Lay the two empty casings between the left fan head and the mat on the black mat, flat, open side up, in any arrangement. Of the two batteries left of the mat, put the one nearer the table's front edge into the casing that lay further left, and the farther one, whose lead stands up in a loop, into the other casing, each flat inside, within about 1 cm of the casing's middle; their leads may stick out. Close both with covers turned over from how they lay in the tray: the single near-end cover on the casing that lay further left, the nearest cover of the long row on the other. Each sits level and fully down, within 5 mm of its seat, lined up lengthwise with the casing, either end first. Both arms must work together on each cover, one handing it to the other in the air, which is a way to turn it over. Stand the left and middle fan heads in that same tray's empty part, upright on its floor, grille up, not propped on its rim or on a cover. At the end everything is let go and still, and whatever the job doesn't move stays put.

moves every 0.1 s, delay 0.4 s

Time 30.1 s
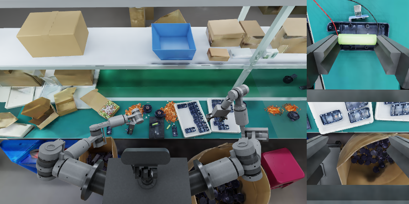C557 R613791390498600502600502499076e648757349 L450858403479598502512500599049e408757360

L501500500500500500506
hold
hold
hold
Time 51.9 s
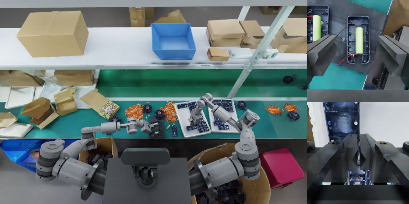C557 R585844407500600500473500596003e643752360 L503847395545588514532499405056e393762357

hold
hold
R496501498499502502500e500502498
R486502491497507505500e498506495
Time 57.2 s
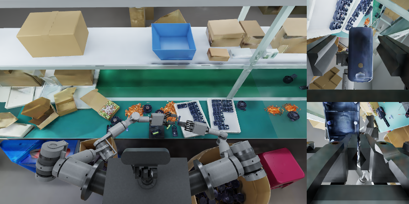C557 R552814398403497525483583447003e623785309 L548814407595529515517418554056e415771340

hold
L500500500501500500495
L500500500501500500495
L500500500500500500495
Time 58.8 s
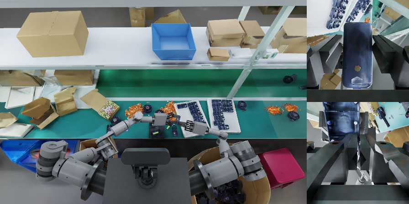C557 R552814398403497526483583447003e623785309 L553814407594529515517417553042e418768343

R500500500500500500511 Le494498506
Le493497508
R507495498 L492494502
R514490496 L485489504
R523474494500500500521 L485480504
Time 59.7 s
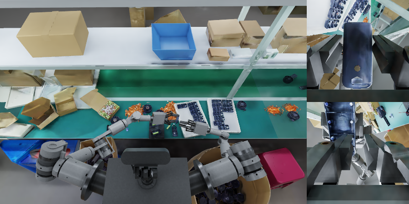C557 R555810396403497525483583446018e625785307 L549809408595529515517417554043e412768345

L501503496
L501503496
L501502496
L500502498
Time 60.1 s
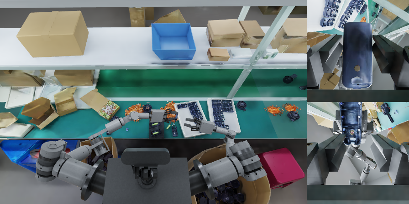C557 R562801395403497526483583447035e630784303 L547803409594529516516417553043e406767349

L500501498
hold
hold
hold
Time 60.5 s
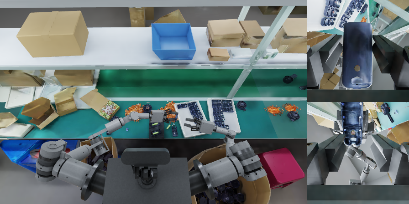C557 R562801395403497526483583447035e630784303 L547803409595529515517417553043e405767349

hold
L500503496504502502500e500500500
L499512486514509508500e498498503
L496525475526518515500e497494508
L488538470537525521500e495491512
L477549470544531525500e493490513
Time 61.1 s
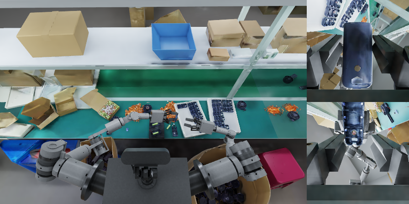C557 R562801395403497526483583447035e630784303 L547804408594530515518417552043e405767350

L465556477547535528500e493488514
L455557488547536530500e493487515
L448552501545537529500e493488514
L447543510540535527500e494489512
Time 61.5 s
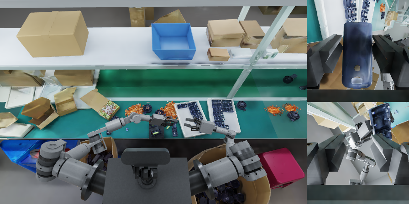C557 R562801395403497526483583447035e630784303 L543817397587549504549413501043e404764353

L452532514533529524500e495491510
L463520515524522518500e496493507
L478510511514513511500e498496504
L492503504505504504500e499498502
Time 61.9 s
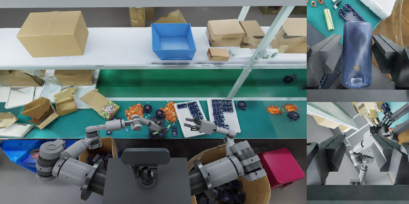C557 R562801395403497526483583447035e630784303 L523841393561579507553466422043e401759359

hold
hold
hold
hold
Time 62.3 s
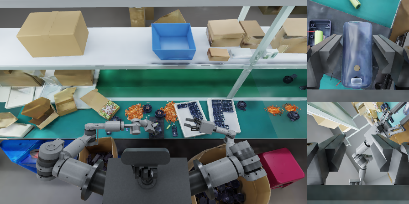C557 R562801395403497526483583447035e630784303 L510848398545587518532503405043e399757361

L500506499
L500511498
L501510497
L501506496
L501505497
L501505497
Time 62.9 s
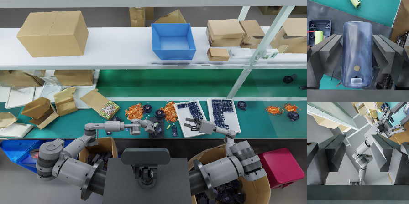C557 R562801395403497526483583447035e630784303 L510850398545587519532504405043e399757361

L501504498
L500503499
L500502500
L500502500
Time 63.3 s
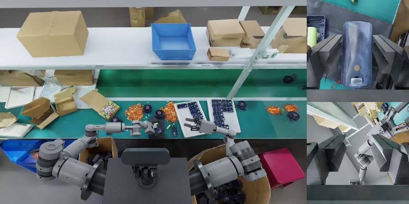C557 R562801395403497526483583447035e630784303 L510853397545587519532504405043e400758360

L500501500500501500514
L500501500500500500507
hold
hold
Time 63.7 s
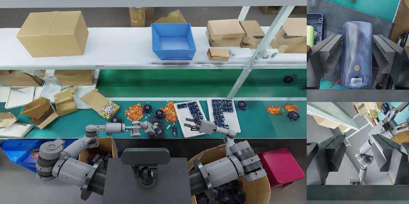C557 R562801395403497526483583447035e630784303 L510854397545587519532504405043e400759359

hold
hold
L500498501
L500496502
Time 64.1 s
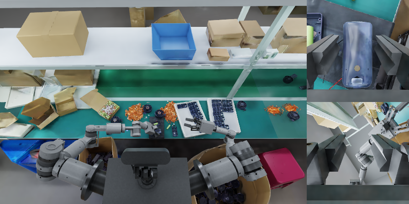C557 R562801395403497526483583447035e630784303 L510854397545587519532504405051e400759359

L499495503500500500504
L498494504
L499484502
L500475501
L500481501500500500505
L499491501500500500505
L500496500
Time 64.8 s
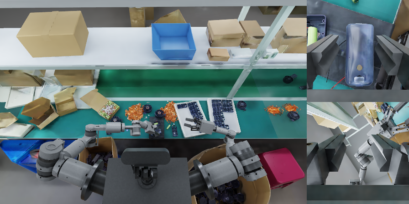C557 R562801395403497526483583447035e630784303 L510851397545587519532504405052e400758360

hold
hold
hold
R496502498501498498500e501499503
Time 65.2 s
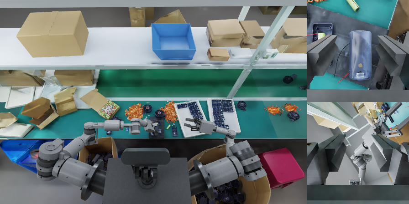C557 R562801395403497526483583447035e630784303 L510845398545587518531504405056e398756363

R485506492503492493500e503498510
R474514484505485485500e507496519
R471524478508479478500e510493527
R478535474510475472500e513490534
R494545475512474467500e515487537
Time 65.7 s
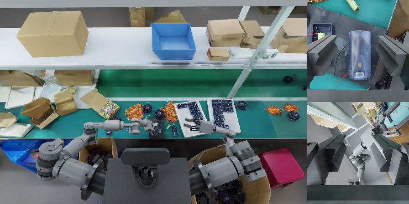C557 R560803394403499523487584447035e630784305 L510845398545587518532504405056e398756363

R515552483515474463500e516484539
R536553495516475461500e517481540
R556548509517478459500e518478539
R571537523518481460500e519476535
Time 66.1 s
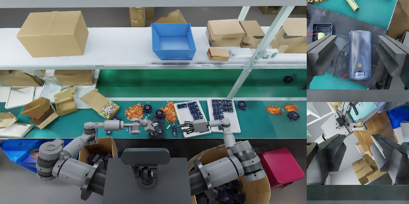C557 R549815383406534492534586461035e635780316 L510845398545587518532504405056e398756363

R577524535518485464500e518476530
R575511539517488468500e516478525
R565501537514491473500e513481520
R549495530511494480500e510485515
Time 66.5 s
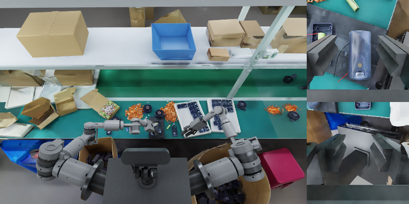C557 R567837382448583479585553501035e642772332 L510845398545587518532504405056e398756363

R529495519507497488500e506491508
R510498507502499496500e502497503
hold
hold
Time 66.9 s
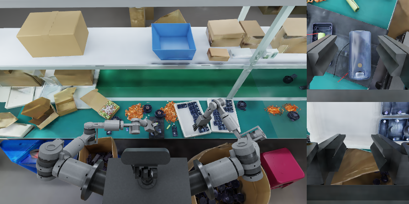C557 R596842397492600496597509524035e648764342 L510845398545587518532504405056e398756363

hold
hold
R501508499e501502497
R502522497e500506492
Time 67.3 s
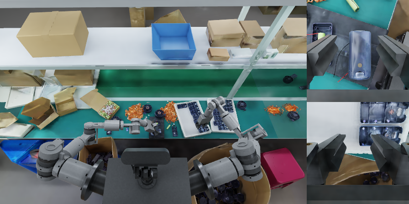C557 R601841401499600500597501526035e649762344 L510845398545587518532504405056e398756363

R502524496e500507491
R501512497e500504495
R500503499
hold
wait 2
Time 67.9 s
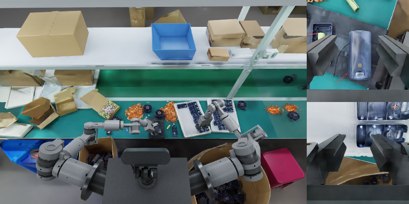C557 R603848399500600499597500526035e649763342 L510845398545587518532504405056e398756363

R498505501500500500495
R496511501500500500495
R497508501500500500489
R499509500500500500489
R500513500500500500489
R500512500500500500491
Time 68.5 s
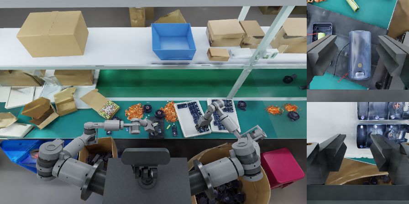C557 R602850400500600499597500526032e648764341 L510845398545587518532504405056e398756363

R500507500500500500494
R500505500
R500503500
hold
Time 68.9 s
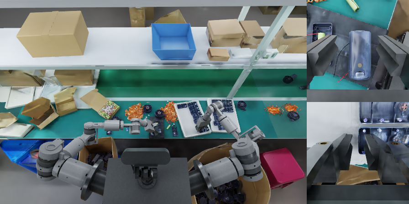C557 R602854400500600499597500526016e647765341 L510845398545587518532504405056e398756363

R500500499500500500495
R500500500500500500495
R500500500500500500495
hold
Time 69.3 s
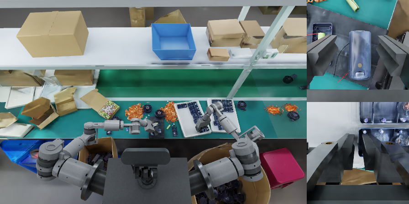C557 R602856400500600499597500526011e647766341 L510845398545587518532504405056e398756363

hold
hold
R500478500
R500455500
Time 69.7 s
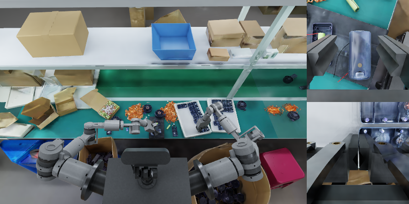C557 R602856400500600499597500526001e647765341 L510845398545587518532504405056e398756363

R483453505496505504500
R467459509491511508500
R477477507494507505500
R493494502
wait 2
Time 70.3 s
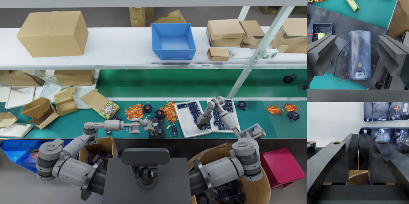C557 R597840401496600495598505520001e647762345 L510845398545587518532504405056e398756363

hold
R496501497499502502500e500501499
R482502490495507508500e498505495
R464503482490515514500e494510491
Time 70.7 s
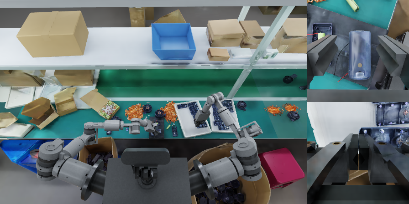C557 R593836402492599492598509516001e642761349 L510845398545587518532504405056e398756363

R448500476486523520500e491515486
R438493474481528525500e490518480
R434484476475533528500e488520478
R436473485471537530500e487521474
R444463497467538532500e486521471
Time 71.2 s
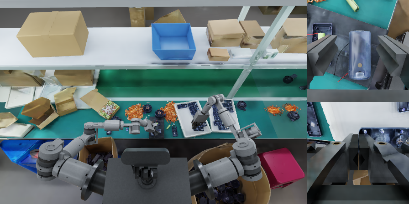C557 R582837396476596484597524497001e641764347 L510845398545587518532504405056e398756363

R459458510464539533500e486519470
R478458522462539532500e487518467
R499464530463536531500e488516468
R517472534466532530500e489513470
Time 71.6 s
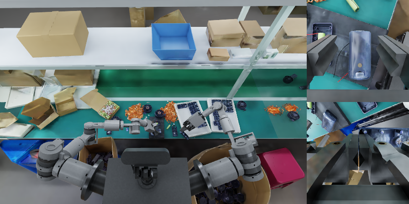C557 R555828389428566477562546437001e636772336 L510845398545587518532504405056e398756363

R529482533469528527500e490510473
R533490527475524523500e492508476
R530496519482518517500e495506481
R520500511490510510500e497503491
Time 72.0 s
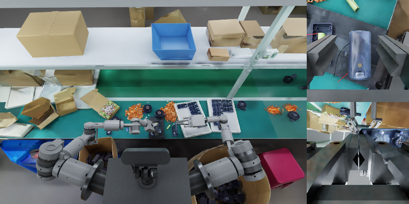C557 R548811400401516504497511401001e630780323 L510845398545587518532504405056e398756363

R508500504497503504500e499500499
hold
hold
hold
